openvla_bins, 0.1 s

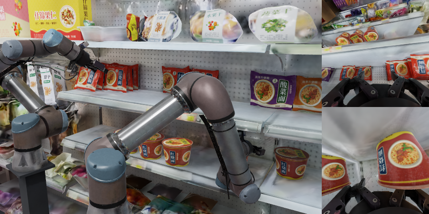R 438 186 1418, 52 1 86, -82 -30 50, 88. L -297 -179 1469, 57 39 72, -73 -17 66, 87. Camera 632, 0 -97 -24

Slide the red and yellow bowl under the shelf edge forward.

124 128 126 128 128 128 255 128 128 128 128 128 128 255
